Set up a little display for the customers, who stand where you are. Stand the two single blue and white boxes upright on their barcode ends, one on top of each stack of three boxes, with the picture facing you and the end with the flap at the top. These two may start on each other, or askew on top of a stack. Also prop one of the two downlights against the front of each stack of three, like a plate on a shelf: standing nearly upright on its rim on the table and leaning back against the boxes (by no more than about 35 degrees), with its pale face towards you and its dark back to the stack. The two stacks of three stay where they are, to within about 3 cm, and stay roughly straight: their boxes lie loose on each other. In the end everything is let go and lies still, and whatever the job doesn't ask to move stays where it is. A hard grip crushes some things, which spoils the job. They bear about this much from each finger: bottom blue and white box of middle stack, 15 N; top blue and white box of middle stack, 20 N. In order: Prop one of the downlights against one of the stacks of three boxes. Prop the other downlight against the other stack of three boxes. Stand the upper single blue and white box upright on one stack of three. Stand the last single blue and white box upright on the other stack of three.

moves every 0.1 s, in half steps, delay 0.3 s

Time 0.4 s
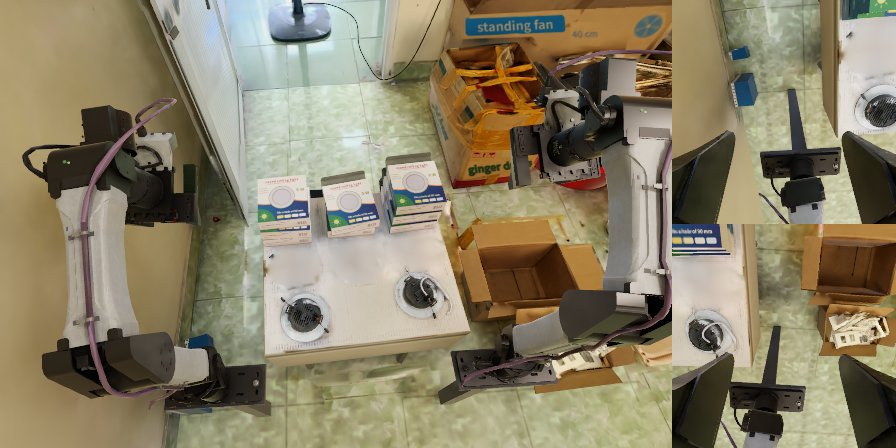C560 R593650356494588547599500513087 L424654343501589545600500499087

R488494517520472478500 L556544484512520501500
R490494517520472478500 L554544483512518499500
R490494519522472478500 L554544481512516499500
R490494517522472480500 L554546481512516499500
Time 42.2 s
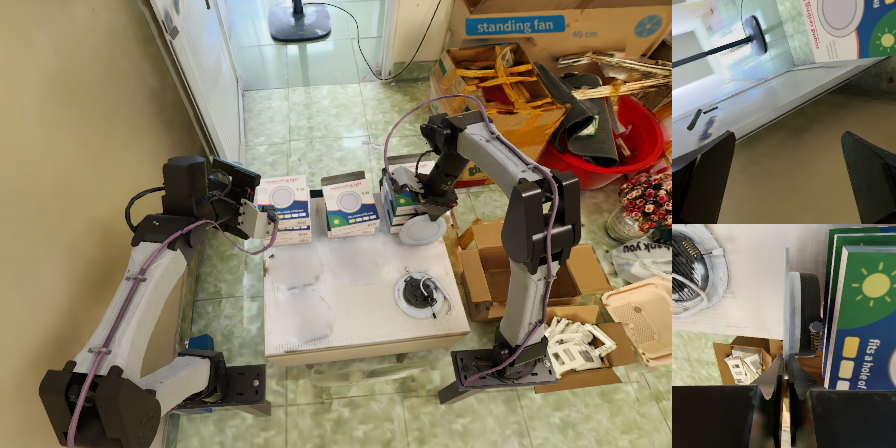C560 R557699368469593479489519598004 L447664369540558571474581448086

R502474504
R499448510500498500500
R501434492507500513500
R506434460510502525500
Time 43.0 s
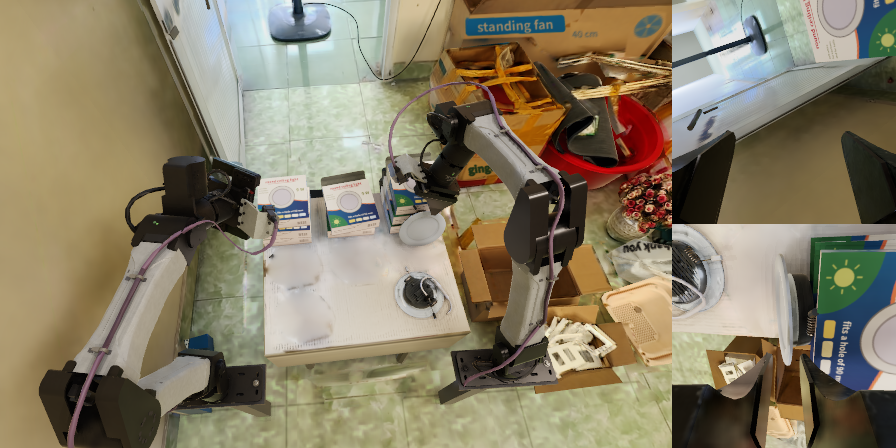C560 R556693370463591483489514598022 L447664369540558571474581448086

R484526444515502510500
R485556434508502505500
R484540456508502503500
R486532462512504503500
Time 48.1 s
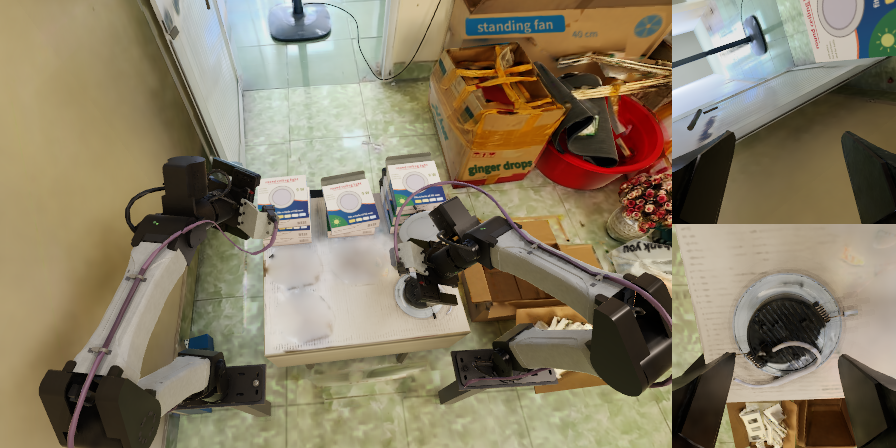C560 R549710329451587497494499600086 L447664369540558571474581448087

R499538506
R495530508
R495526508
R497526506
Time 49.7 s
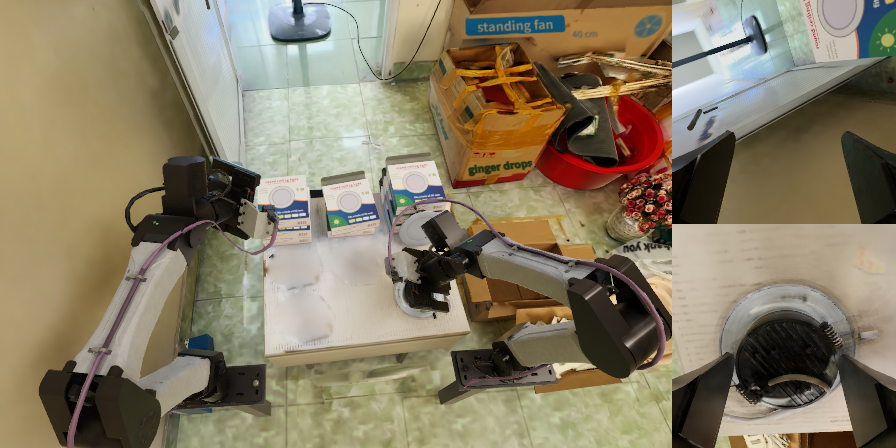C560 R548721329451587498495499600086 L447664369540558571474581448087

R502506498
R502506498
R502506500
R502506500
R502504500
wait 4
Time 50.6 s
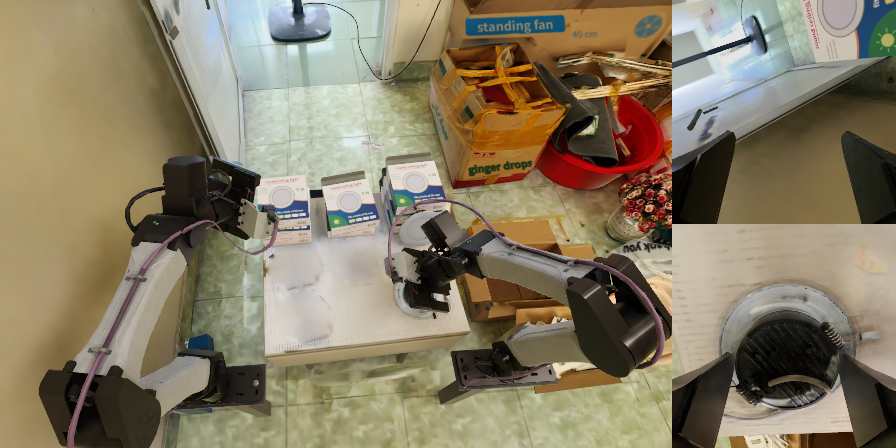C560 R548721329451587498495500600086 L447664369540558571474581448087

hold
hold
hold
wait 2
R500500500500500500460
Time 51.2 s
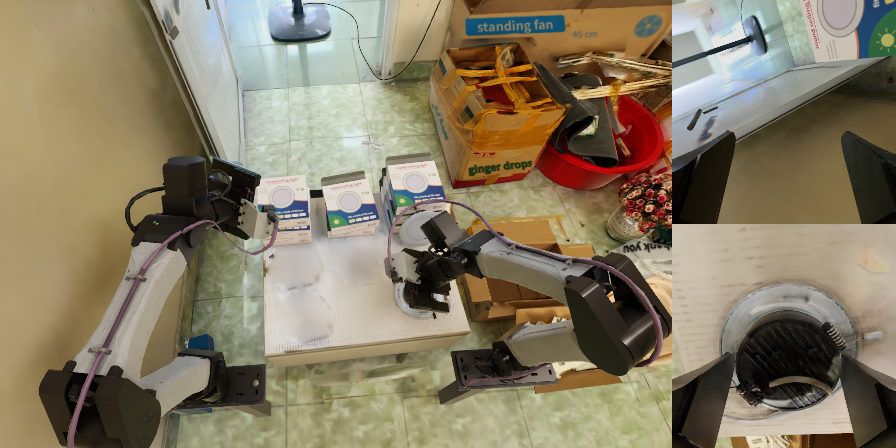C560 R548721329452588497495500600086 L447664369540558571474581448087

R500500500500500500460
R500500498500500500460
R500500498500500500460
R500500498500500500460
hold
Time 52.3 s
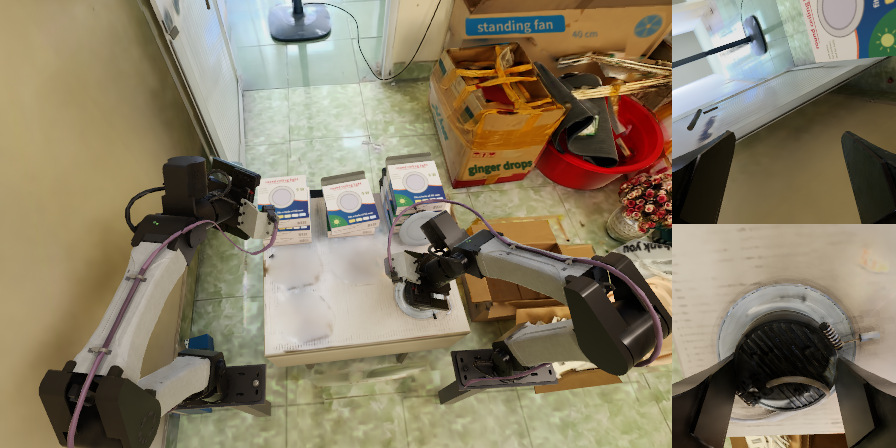C560 R548721329452588497495500600075 L447664369540558571474581448079

R487396511497502506490
R485398507491506509490
R486412503487506511490
R480412502480510516490
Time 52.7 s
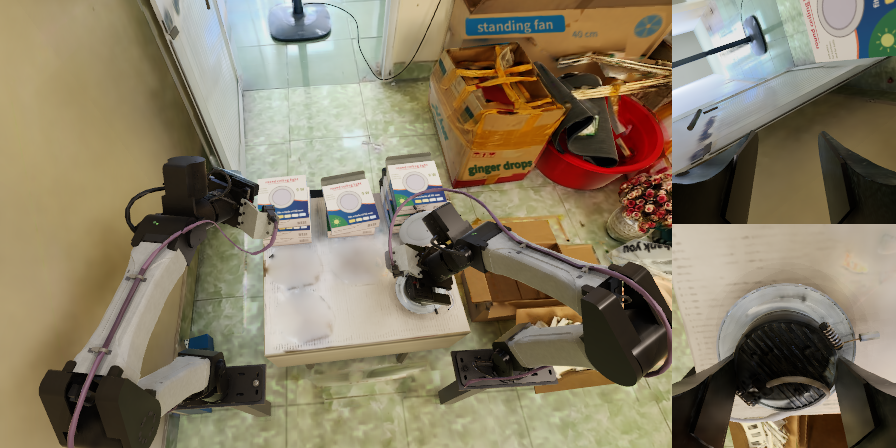C560 R547712330451587498495499600075 L447664369540558571474581448049

R472410503476512520490
R463404508474512523490
R470430501478510520490
R463438504476510522490
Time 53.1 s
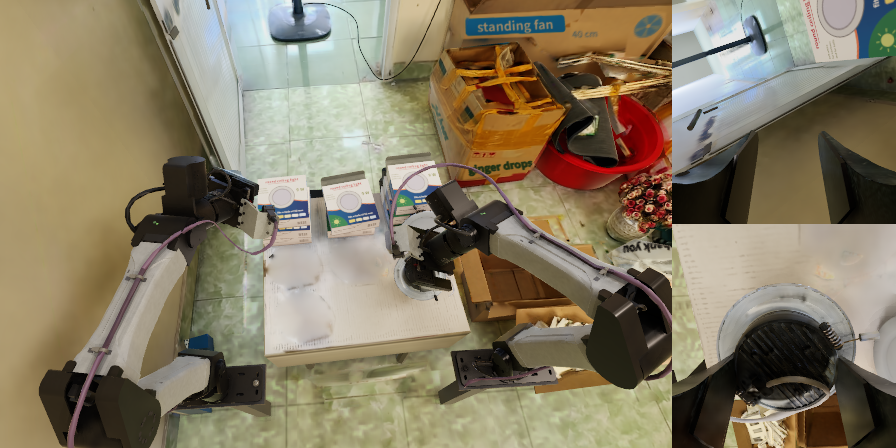C560 R545700333448585499498500600075 L447664369540558571474581448049

R455438509474510523490
R443428524473512525490
R432428537475514528490
R428434539475514530490
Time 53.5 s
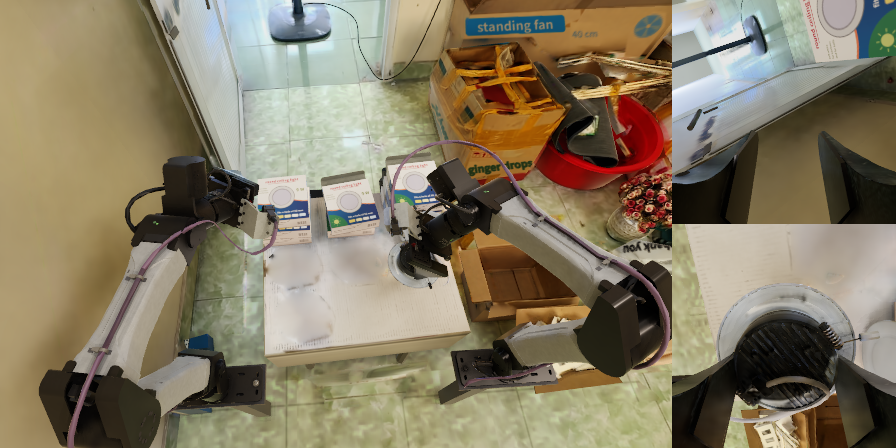C560 R541691336442581495503508600075 L447664369540558571474581448049

R426442541473514529490
R443454524477510524490
R441452528479510524490 L527500489500510500500
R434446536481510526490 L557500476500518500500
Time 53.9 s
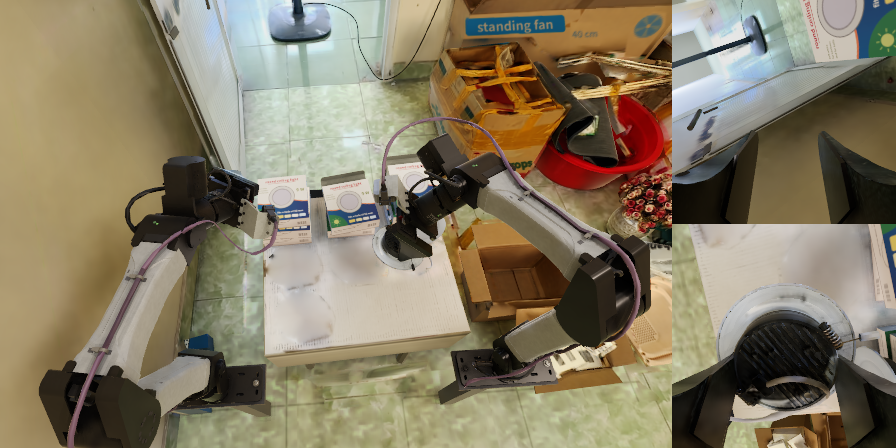C560 R532684344434575492508518598075 L447664369540558571474581448049

R421440550481512530490 L578500464500526500500
R434450540485508527490 L564502468500522500500
R432448539485508529490 L557510470498520500500
R428444541485508531490 L562514468496522502500
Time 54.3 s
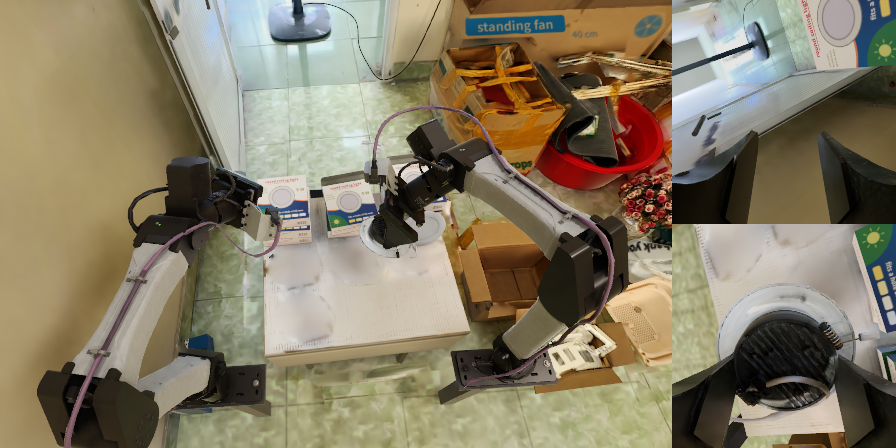C560 R524680349429570489513528595075 L451663368544558569471582450049

R414438554485510533490 L580514460496528502500
R429446541489506529490 L560512468498522500500
R450454519492502523490 L558510468498520500500
R468462503496498518490 L564510466498522500500
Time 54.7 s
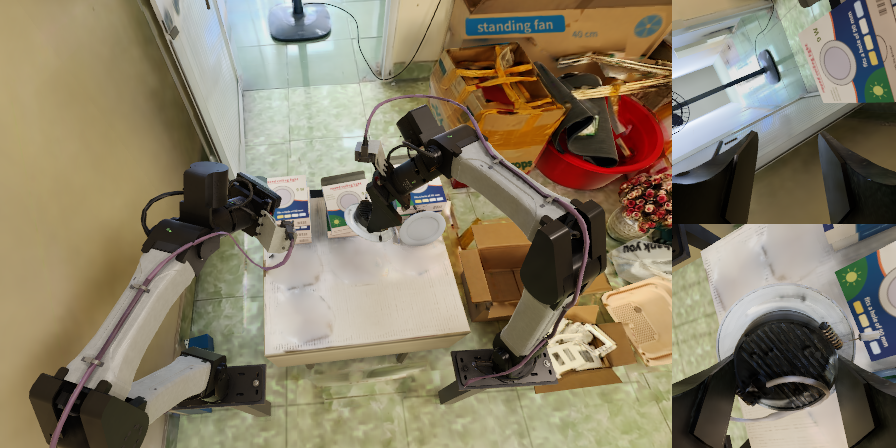C560 R516677356423563490518536592075 L462662363553557563465582455049

R474464499498496516490 L578508462498528500500
R476466502500496516490 L559508472498520500500
R476470502501494514490 L548508479498516500500
R476476502503494514490 L544508482498514500500
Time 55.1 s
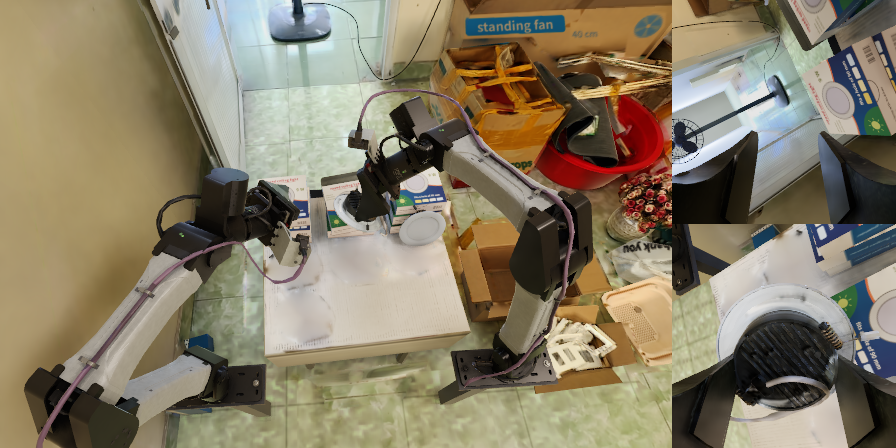C560 R512675360420559491520541589075 L473663358561557555459582460049

R478480502503494514490 L546508483498514500500
R478482500503494514490 L539508488498512500500
R478484498501494514490 L535508493498510502500
R480488496499494512490 L528506497500508500500
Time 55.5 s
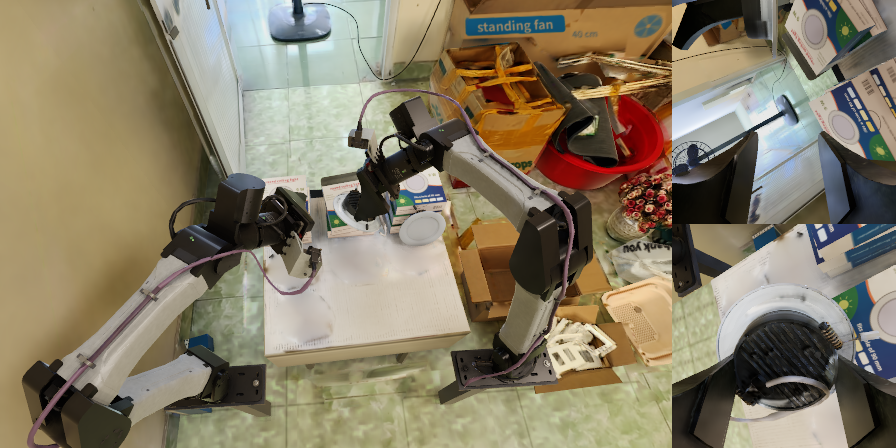C560 R511675360419558491520541589075 L481663353566557549455582464049

R481490494497494512490 L528502499500508500500
R483492492497494510490 L526498499502506500500
R483494492497494510490 L528498501502506500500
R483496492497494510490 L528496501502506498500
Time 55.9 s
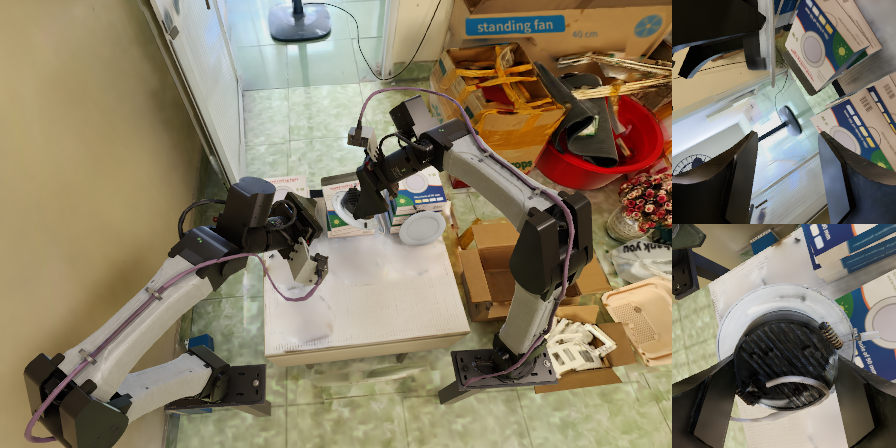C560 R511675361419557492519540590075 L485664351568558545453581465049

R483496492497494510490 L521496506
R483494492497494510490 L515492510
R483492492497494510490 L513492511
R483492492497494510490 L513492511
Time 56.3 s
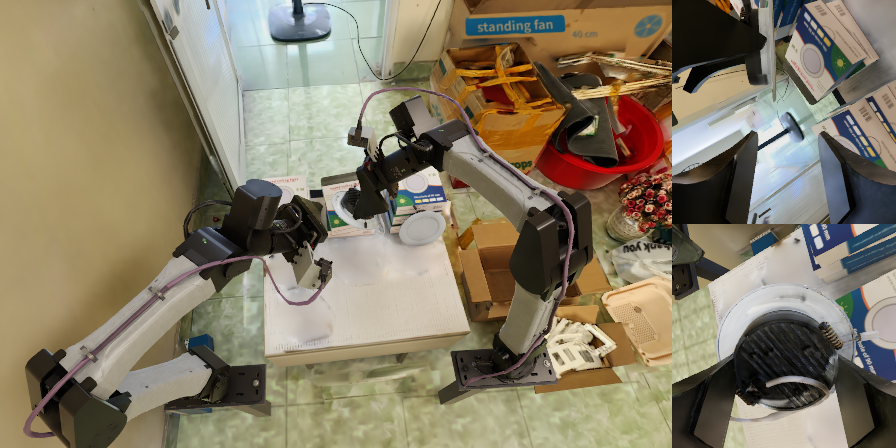C560 R511675361419557492519540590075 L488664349569559541451581467049

R487494493497496510490 L513492511
R488494495497496508490 L513492511
R488494495497496508490 L513492511
R490490495497496508490 L513492511
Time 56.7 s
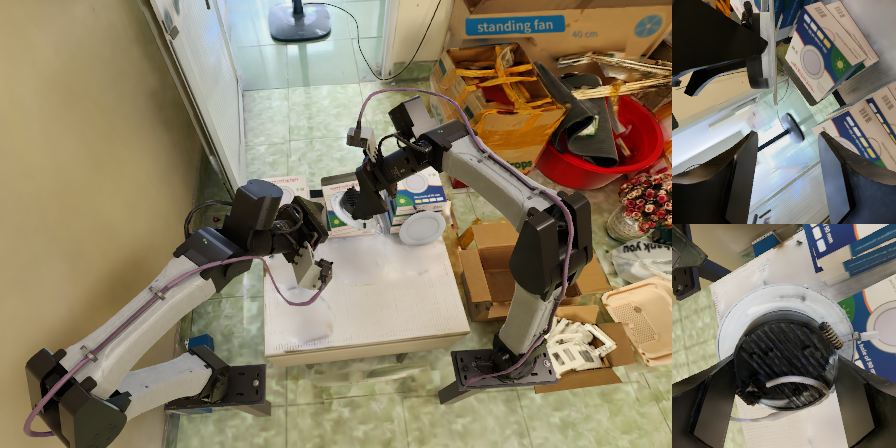C560 R510675361418556491518540590075 L488665349569559541451581467049

R490490495497496508490 L511490511
R490492495497496506490 L507486509
R490492497497498506490 L505484507
R490492497497498506490 L503486506
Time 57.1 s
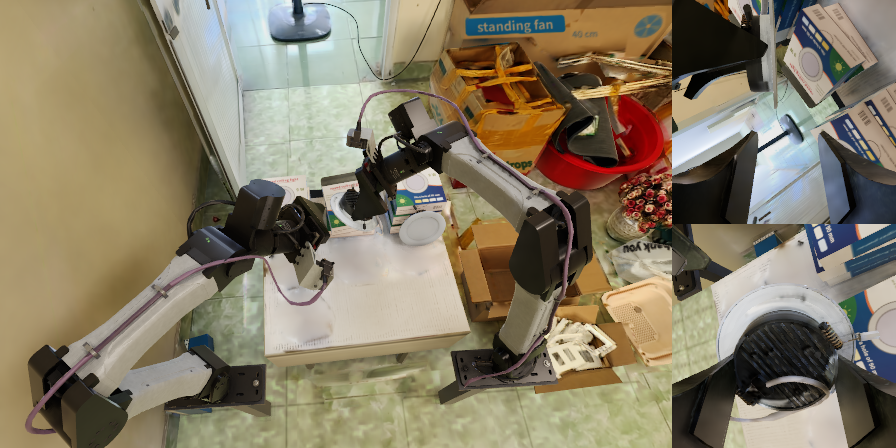C560 R510675361418556491517540590075 L489665349569560540450580467049

R490492497497498506490 L503486506
R490492497499496506490 L501488506
R490492497499496506490 L501488506
R490492497499496506490 L501488506
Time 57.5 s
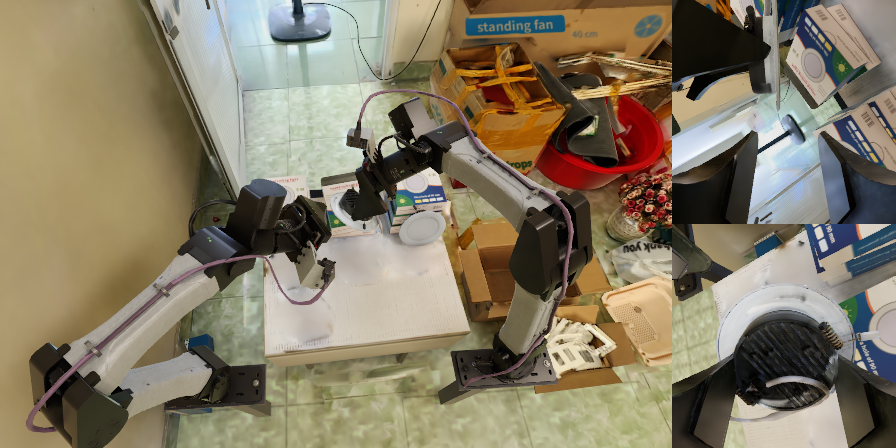C560 R510675361418556491517541590075 L489665350570559541451581467049

R492494497499496506490 L501488506
R492494497499498506490 L501488506
R492494497 L502488504
R492494497 L502490504
R492494497 L500496502
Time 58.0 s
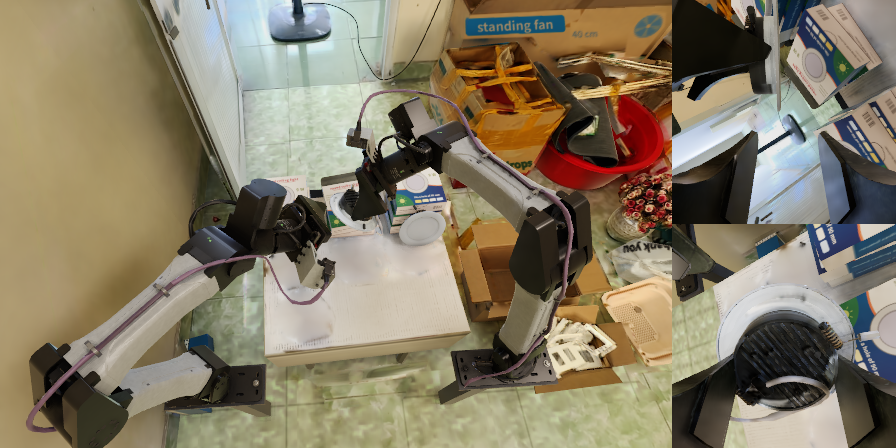C560 R510675360417555490517541590075 L489665350570559541451581468049

R494494497
R494492495
R494494495
R494494495
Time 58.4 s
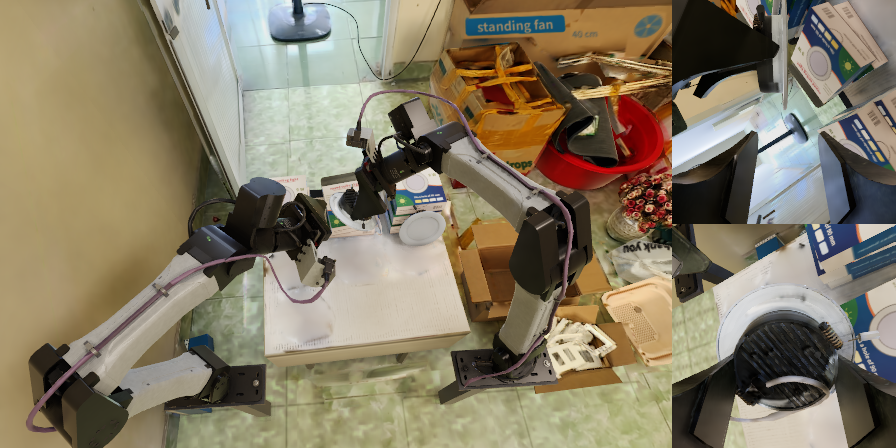C560 R509675361417555491517541590075 L489664350570558542452582468049

R494494495
R494494495 L514510505
R494494495 L527520511500500498500
R494494495 L531526513
R496496498 L527526513502500498500
R498496498 L521526512
L517528508
L512534505
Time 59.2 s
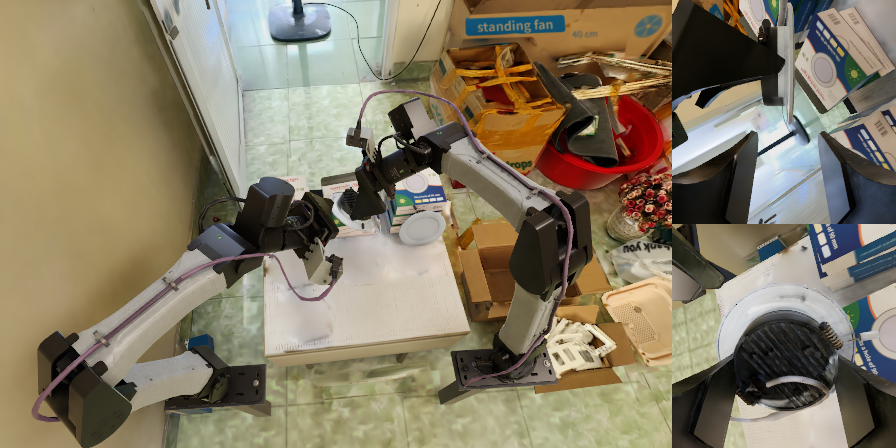C560 R509675361416554490516542590075 L493665352571557542452582469049

L510536503
L508536503
L510536503
L508536503496500504500
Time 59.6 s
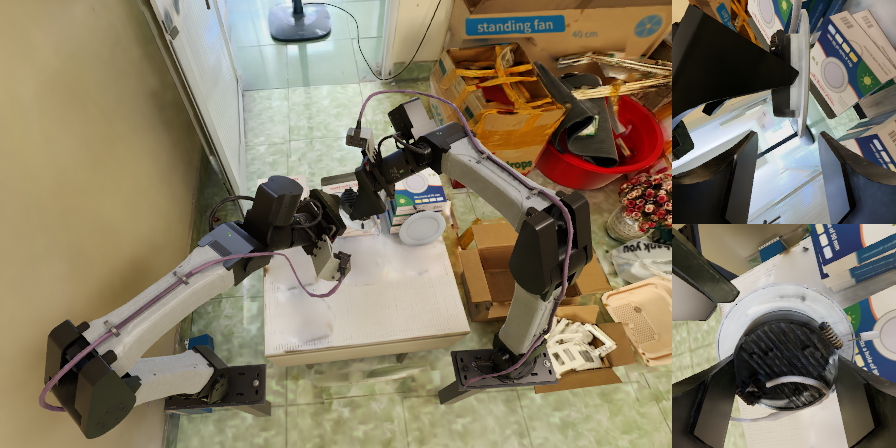C560 R509674360416553490515542590075 L497665354572555543454584471049

L504532498
L500528496
L499528494
L497530494496500504500
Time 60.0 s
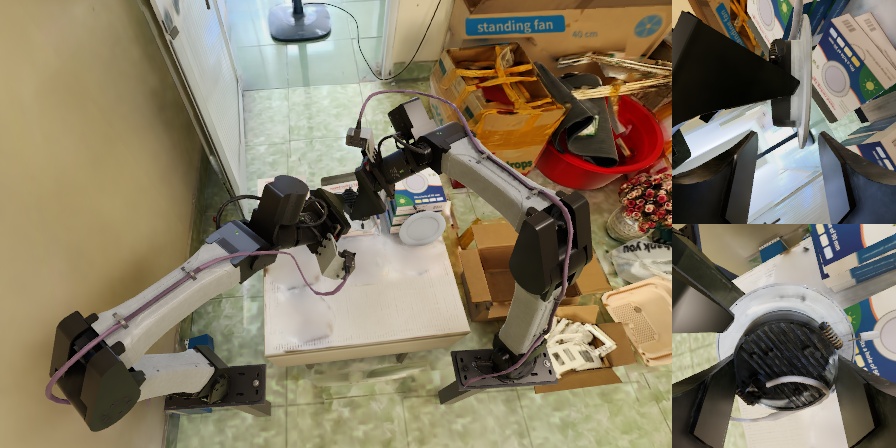C560 R509674360416553489515542590075 L499667356572555543454584471049

L497530494493500505500
L495532493493500505500
L495532493493500505500
L495530493493500505500
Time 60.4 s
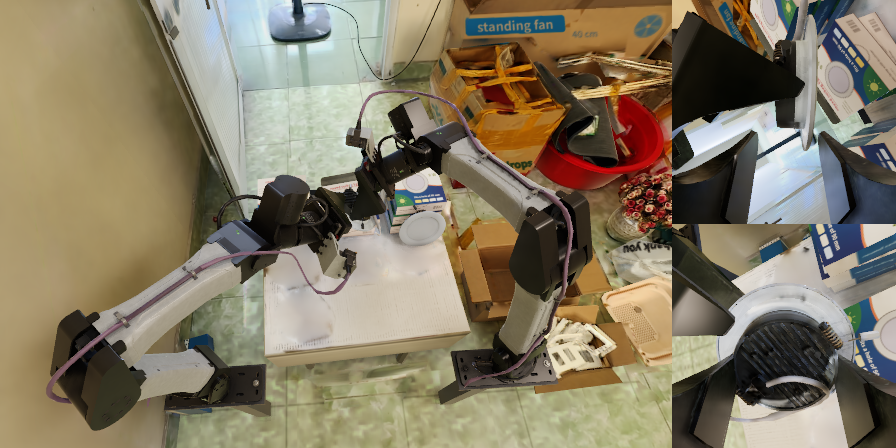C560 R509674360416553489515542589075 L499666356572554544454584472049

L495530491493500505500
L495530491493500505500
L495530493493500505500
L495530491493502505500
L495530493493500505500
L495530493493500505500
L495530491493500505500
L495530493493500505500
L495530493495502506500
L495530493495502506500
L495530491493502505500
L495530491495502506500
L495530491495502506500
L495530493493500505500
L495530493495502506500
L495530491495502506500
L495530491495502506500
L493524493498500504460
L490518495500500500460
L490516495500500500470
L498498498504502496492
L500494496505504494500
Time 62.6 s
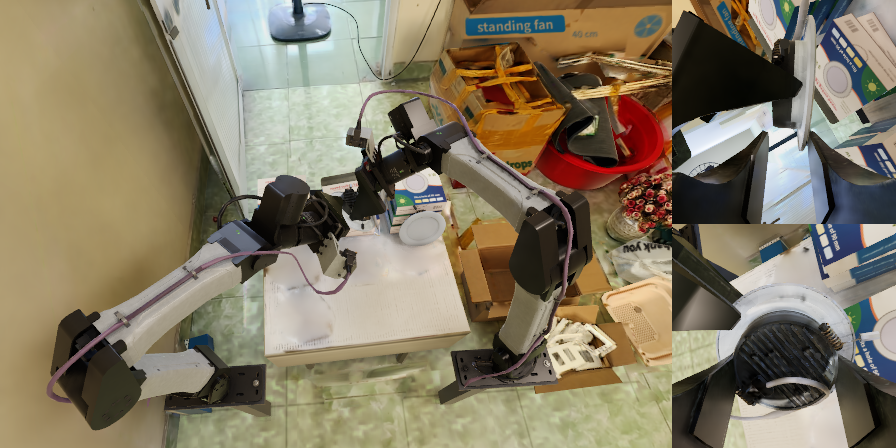C560 R509674360416553490515542589075 L499668356571555544454583470020

L500494496505504494500
L500494496505504494500
L502494496505504494498
L502494496503504494498
L502494496503504494498
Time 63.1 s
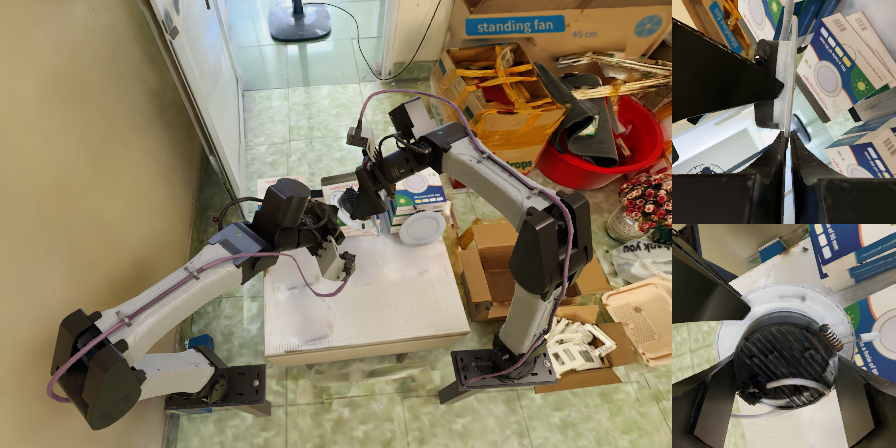C560 R509674361416553490516542589075 L498669355570556544452583469003

L503494494503504494498
L503494494503504494498
R498500498500498500514 L503494494503504494498
R498500498500498500512 L502494496503504494498
R498500498500498500511 L503494494503504494498
L503494494503504494499
R502502504 L502492496505504494499
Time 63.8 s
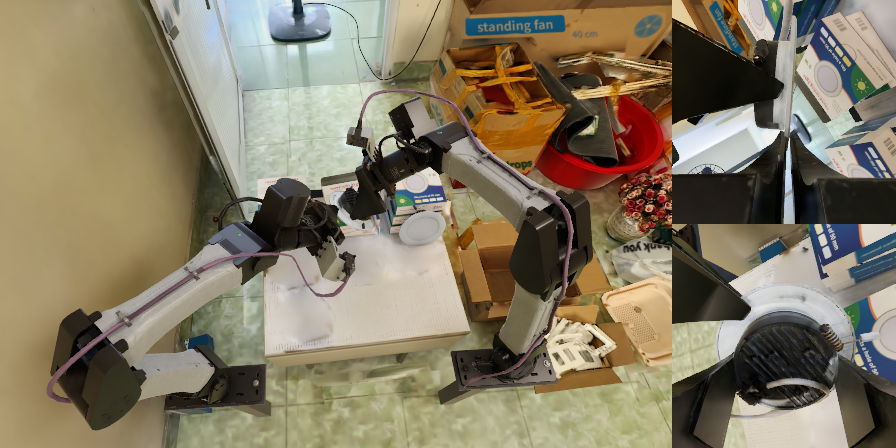C560 R509674360416553489515542589080 L498669355570557544452582470003

R502500504 L502492496505504494499
R519478510 L503492494505504494499
R536454518 L503492494505504494499
R555450536507502495500 L503494494502504496499
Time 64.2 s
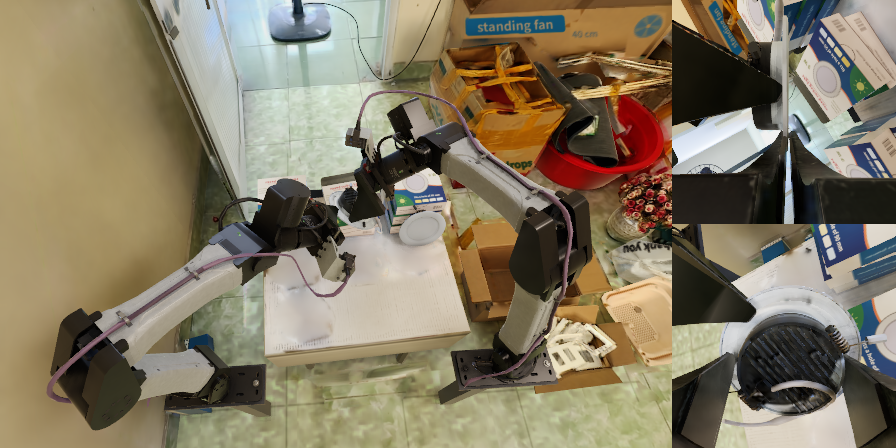C560 R508674360416553489515542589086 L498669355570557543452582469003

R568460547509502491500 L499506492
R561492536503502488500 L499510492
R562522542504502482500 L485514486490498503499
R563538549508504477500 L474518479479492504499
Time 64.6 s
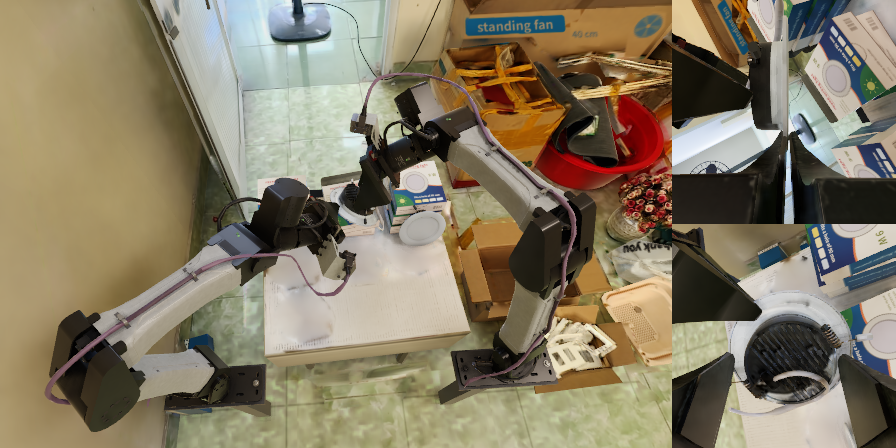C560 R511665363415552492514537592086 L499667356572554545454584472003

R572536568517506474500 L464522474473488507499
R563532555514506477500 L466516476477488508499
R564532559519508476500 L462504478477486506499
R568536563519508474500 L458496482477484506499
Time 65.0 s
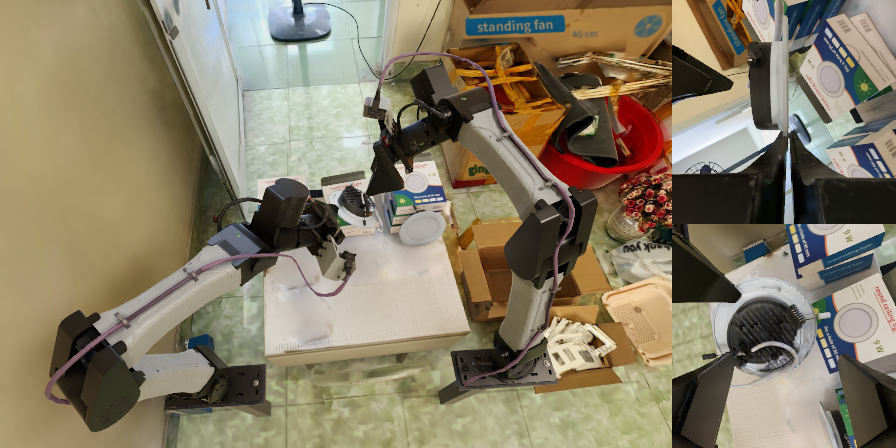C560 R518663370417556495516531594086 L498669355570556543454583467003

R577536578523508470500 L450496479473480507499
R566534565519508476500 L457496484479484508499
R570536563517508474500 L456502479477482510499
R572536566519508472500 L452508477475482510499
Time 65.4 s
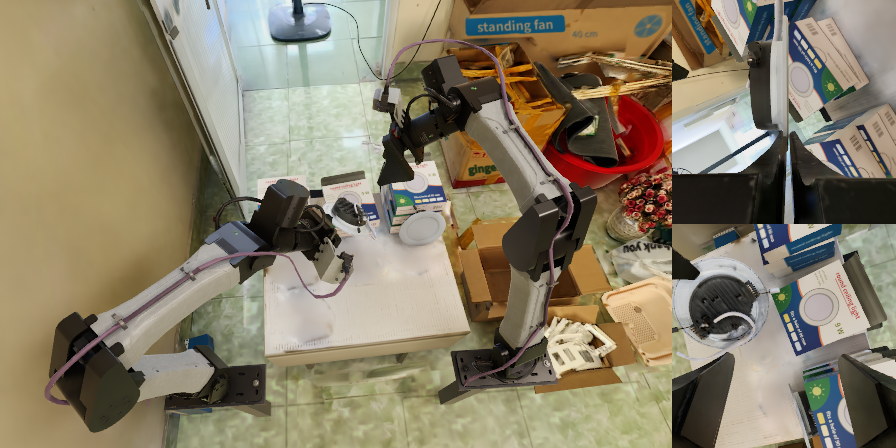C560 R525663379421561504519519596086 L494672352566563540454577455003

R578534580523510470500 L446510474471478511499
R568534563517510476500 L454508479477484510499
R572534566517510474500 L454508477475482510499
R573532572521510474500 L452512475473482511499
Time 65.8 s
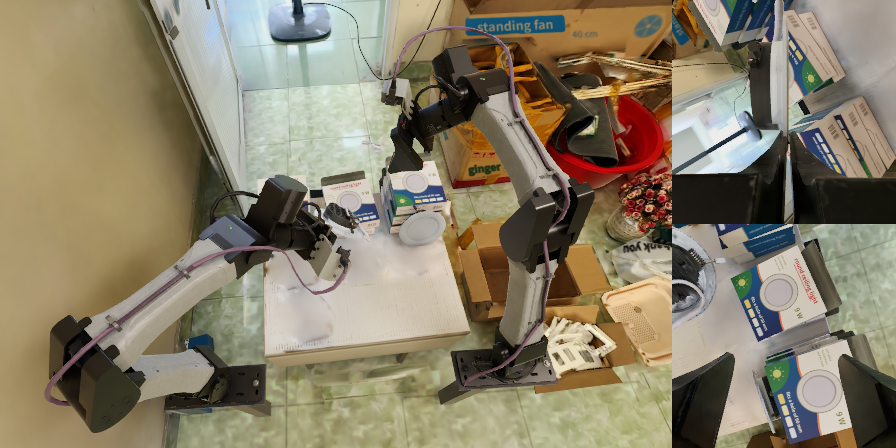C560 R532664388425565513522506597086 L490672350562569538456570444003

R582532585525510472500 L447514472469478513499
R572532568519510476500 L456514475475484512499
R571528576523510474500 L454520475473482513499
R572526582527510475500 L452526473469482513499
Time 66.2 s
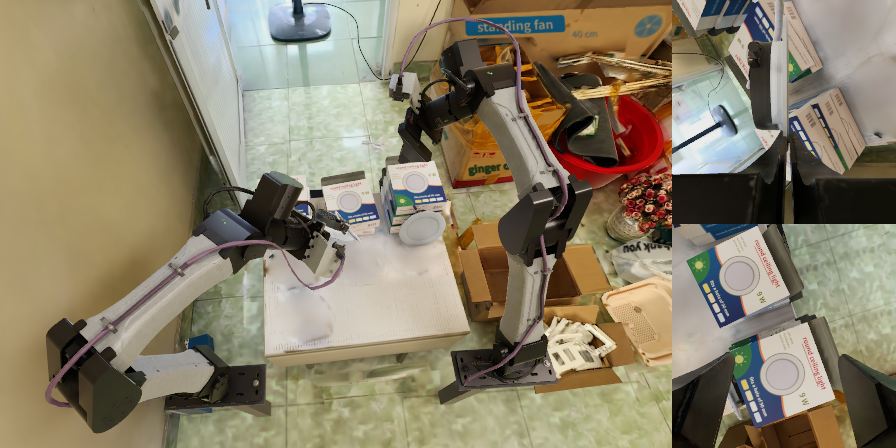C560 R538665396430569520524496597086 L486673348558573536459564435003

R579522596533510473500 L447526472464478514499
R572522582526510477500 L456522473471484513499
R574522584527510475500 L459522472469484513499
R576520588529510475500 L457524469467482513499
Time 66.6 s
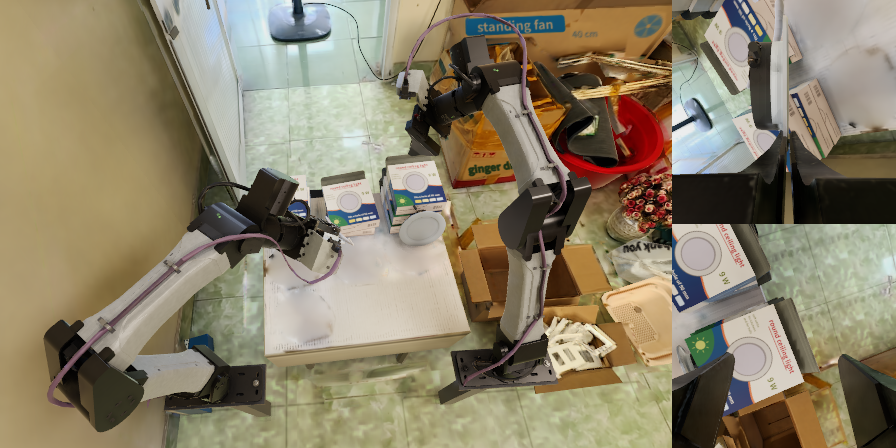C560 R546667404437572529526484595086 L481673346552579532463555425003

R582520599533510473500 L451524469465480512499
R574520582526510477500 L459522470469484511499
R578518584529512475500 L460522474467486511499
R577516588531512475500 L464524478465484511499
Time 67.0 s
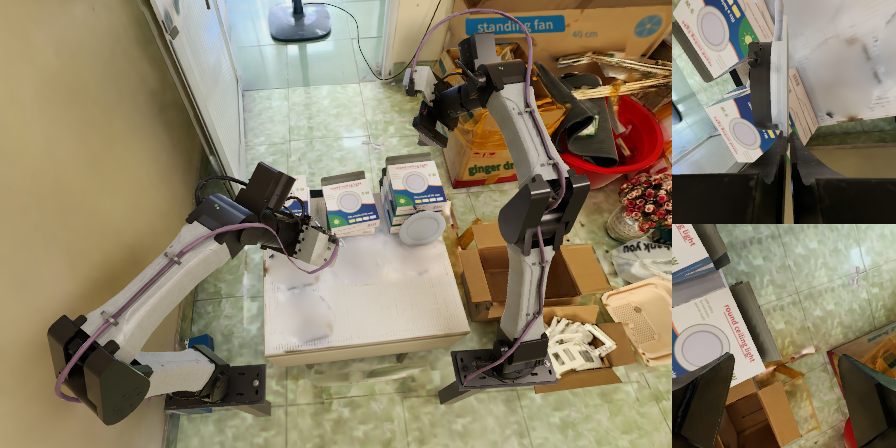C560 R553668414442572539526471592086 L477675345547584528469546417003

R584514599535512473500 L462526482461482510499
R576516584526512477500 L468524477467486509499
R560514562520512480500 L466528482461482510499
R544508541514510485500 L463530490455478511499
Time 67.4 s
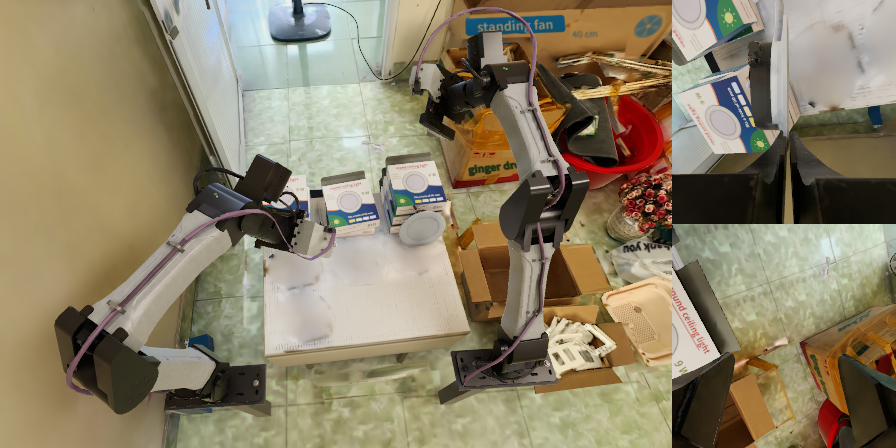C560 R560670423448571548525459588086 L472677345542588524475536410003

R535506530509508487500 L458534498451474511499
R534508526507508489500 L459536492451474511499
R532508523507508491500 L464530478455478509499
R532510523505508490500 L475518467461486506499
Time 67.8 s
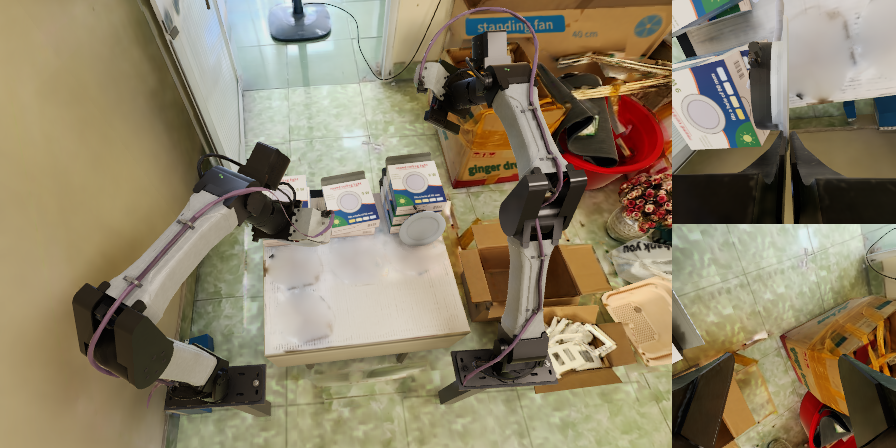C560 R564670429452569554524452584086 L469680349536592517484524404003

R532510523505508490500 L477514466465488505499
R532510523505508490500 L477514466465490505499
R532514521505508490500 L477516470465488505499
R532516521503510490500 L477518470465488507499
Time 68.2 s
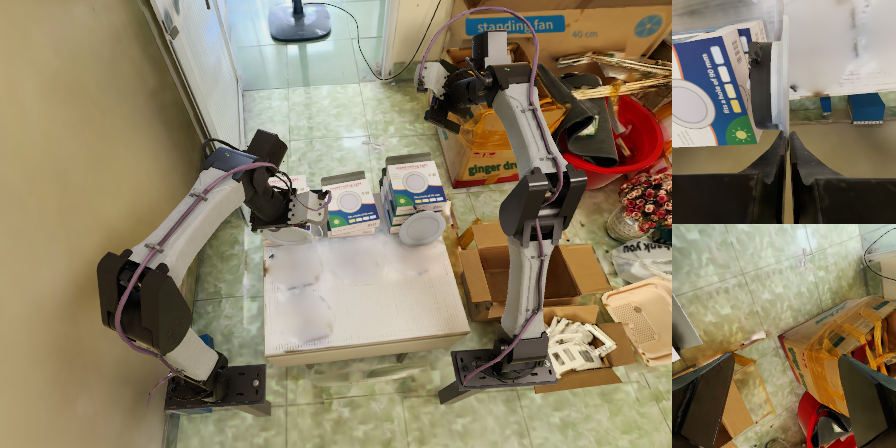C560 R564670429452569554524451584086 L465683353532594510494513401003

R530516519503508492500 L477516466465488507499
R528516517503508492500 L477514466465488507499
R526514517503508492500 L480510464467492505499
R526514517503508494500 L482508460470494503499
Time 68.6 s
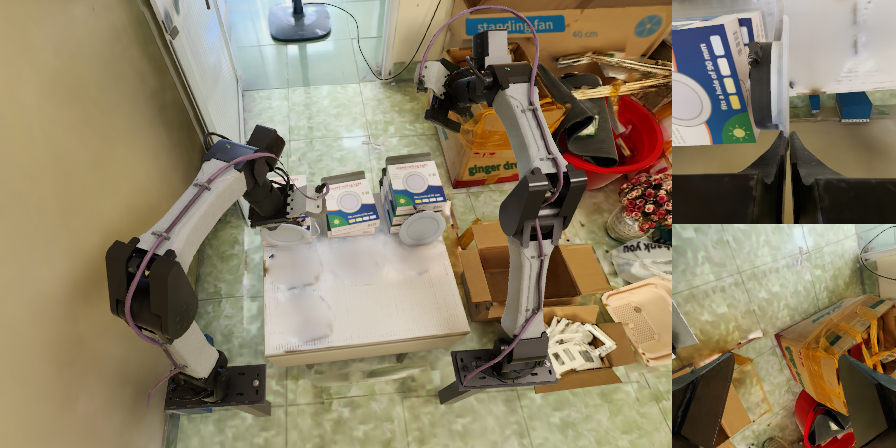C560 R565670430453569555524449583086 L464685355530595506499507400003

R527516515501506494500 L484506456474496503499
R525516515501506494500 L487508454474498503499
R525516515501506494500 L487508454474498503499
R525514515501506494500 L487506454476498504499
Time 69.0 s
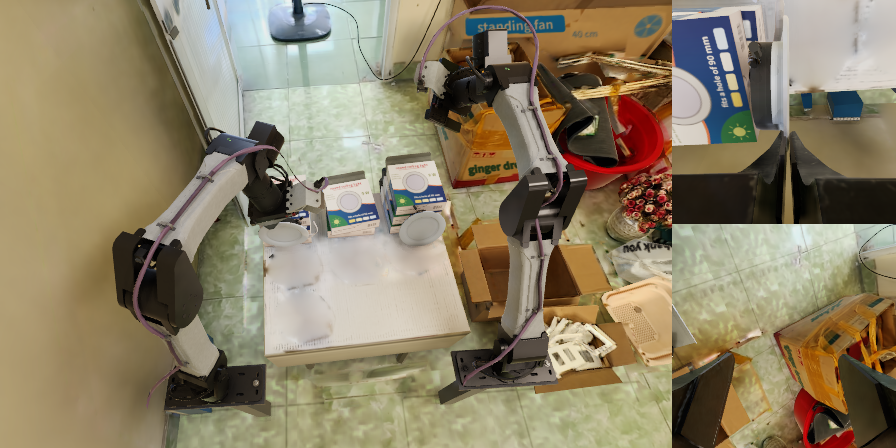C560 R565670430454569556524449583086 L463685357529596503503503400003

R525512515503506494500 L487508454474498503499
R525512515503506494500 L487508454474498503499
R525512513501506494500 L487508454476498504499
R525512513501508494500 L487508454474498503499
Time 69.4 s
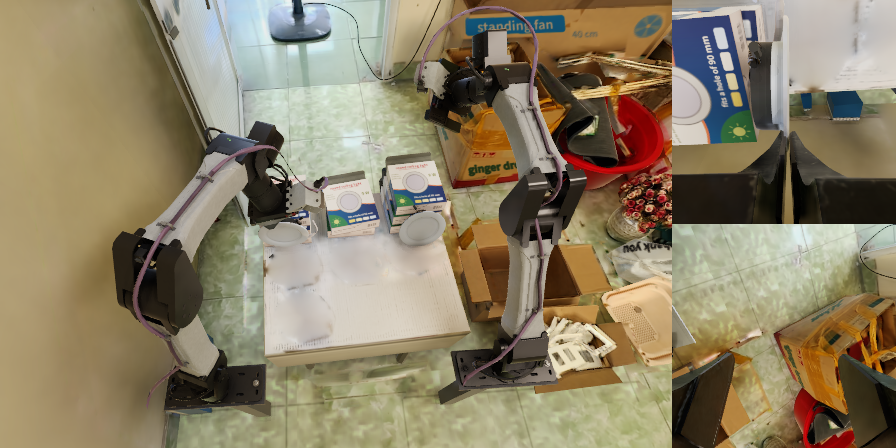C560 R565670430454569556524449583086 L463685357529596503503503400003

R525512513501508494500 L487508454474498503499
R525512513501508494500 L487508454474498503499
R525512513501506494500 L487506454476498504499
R525512513501506494500 L487506454476498504499
R523510512502506496500 L486506456476498504499
R519508510502506496500 L488506461478498502499
R517508510502504496500 L490504463480498502499
R517510508500504496500 L490504463480500502499
R516510506 L492504463482500502499
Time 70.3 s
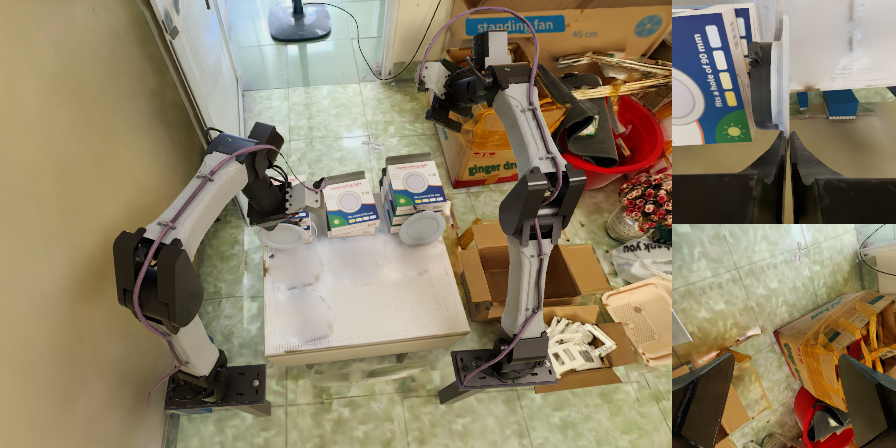C560 R566670431455569556524449582086 L462686356529596501503500400003

R516510506 L492502463482500502499
R516510506500504496500 L489504465482500502499
R516510506500504496500 L489504465482500502499
R516510506500504496500 L490504463482500502499
R516510506500504496500 L492502463482500502499
R516510506 L490504463482500502499
R516510506 L489504465482500502499
R512510503 L492504463482500502499
R508510503 L491502465482500502499
R506510503 L490504463482500502499
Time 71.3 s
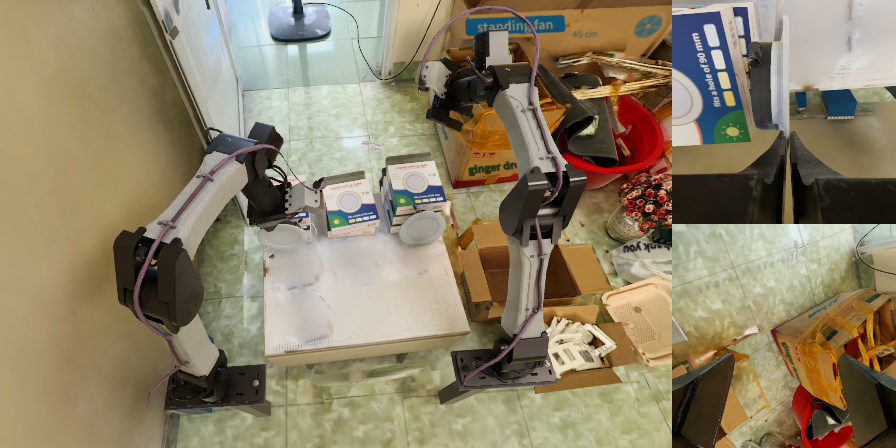C560 R567670432456569557524448582086 L462686356529596501504500400003

R504510502 L492504463482500502499
R504510500 L495520473476500502499
R504510500 L500534484472498503499
R504510500 L500536484472498503499
R504510500 L498534482474498501499
